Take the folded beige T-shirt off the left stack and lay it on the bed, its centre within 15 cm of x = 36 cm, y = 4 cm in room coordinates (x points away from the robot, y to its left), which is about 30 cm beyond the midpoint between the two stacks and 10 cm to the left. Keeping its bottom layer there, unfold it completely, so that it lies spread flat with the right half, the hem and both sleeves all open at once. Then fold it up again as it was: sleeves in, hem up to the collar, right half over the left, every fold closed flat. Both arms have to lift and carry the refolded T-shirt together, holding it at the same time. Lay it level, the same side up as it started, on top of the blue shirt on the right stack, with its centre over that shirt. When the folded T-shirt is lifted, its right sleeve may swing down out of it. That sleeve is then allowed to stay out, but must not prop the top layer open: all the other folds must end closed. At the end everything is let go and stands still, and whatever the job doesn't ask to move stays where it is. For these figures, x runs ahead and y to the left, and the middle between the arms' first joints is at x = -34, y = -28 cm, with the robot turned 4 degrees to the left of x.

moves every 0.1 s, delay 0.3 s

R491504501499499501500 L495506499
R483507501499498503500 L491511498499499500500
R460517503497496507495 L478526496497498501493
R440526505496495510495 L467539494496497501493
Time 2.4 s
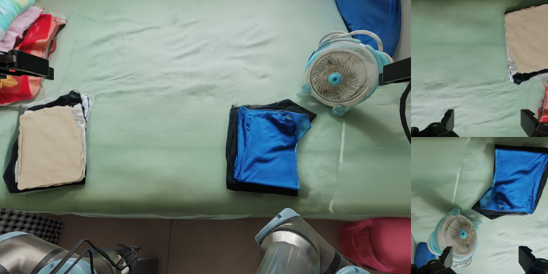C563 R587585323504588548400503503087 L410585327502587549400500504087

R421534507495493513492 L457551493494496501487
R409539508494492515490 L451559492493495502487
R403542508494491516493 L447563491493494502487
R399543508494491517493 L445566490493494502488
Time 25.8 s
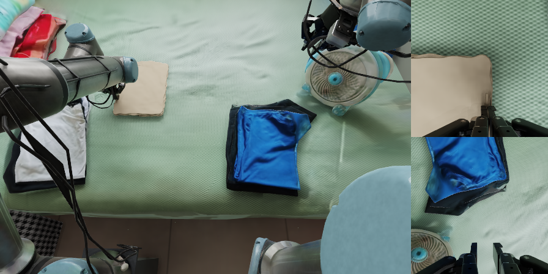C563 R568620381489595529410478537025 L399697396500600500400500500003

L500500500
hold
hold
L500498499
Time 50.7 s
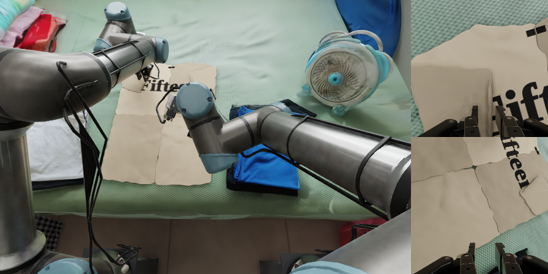C563 R491668350502593538540465584030 L424696420500600500594500466026

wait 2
L500500500
L501501499
L501502499
L502502498
L502503498
L502503498
L502503498
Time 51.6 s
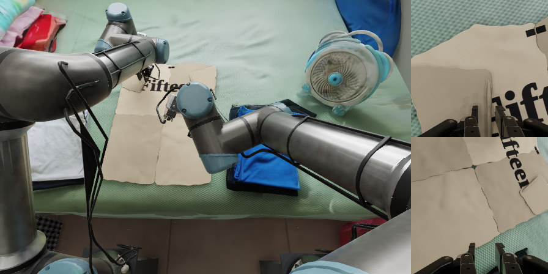C563 R491668350502593538540464584030 L424697420500600500594500466026

L502504497
L501504498
L501505498
L500505499
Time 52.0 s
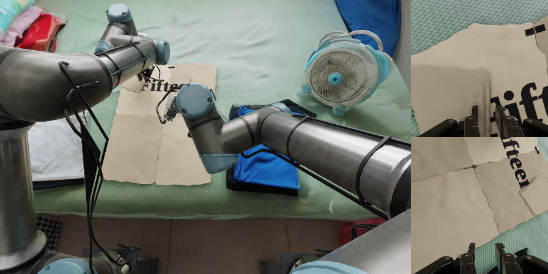C563 R491668350502593538540464584030 L425697419500600501594500466026

L500505499
L500505499
L500505499
L500505499
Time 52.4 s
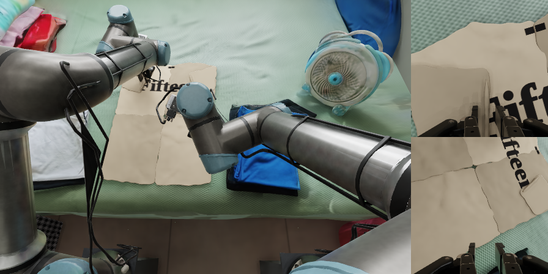C563 R491668350502593538540465584030 L425698419500600501594500466026

L500505499
L500505499
L500504499
L500504499
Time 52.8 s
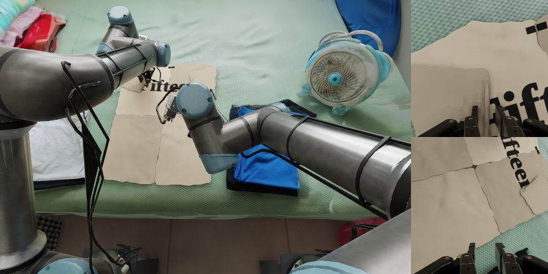C563 R491668350502593538540465584030 L425699419500600501594500466026

L500504499
L500505499
L500505499
L500505499
